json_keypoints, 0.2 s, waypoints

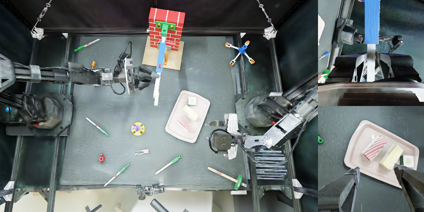R -93 -205 156, 23 63 -74, 95 0 30, 45. L 91 -11 232, 6 -100 -5, 35 -3 94, 14. Camera -165 -10 877, 23 -1 -97, -1 -100 1
{"right": {"points": [-120.8, -280.5, 244.8, -124.5, -204.8, 146.3, -62.2, -204.6, 165.7]}, "left": {"points": [84.0, 108.4, 238.4, 96.7, -11.7, 247.7, 84.9, -10.7, 216.2]}}

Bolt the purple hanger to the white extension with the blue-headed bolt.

{"right": {"points": [-128.1, -310.3, 231.8, -141.7, -242.7, 128.1, -77.3, -238.5, 143.6]}, "left": {"points": [86.3, 108.7, 237.1, 98.0, -11.1, 239.4, 90.9, -10.5, 220.7]}}
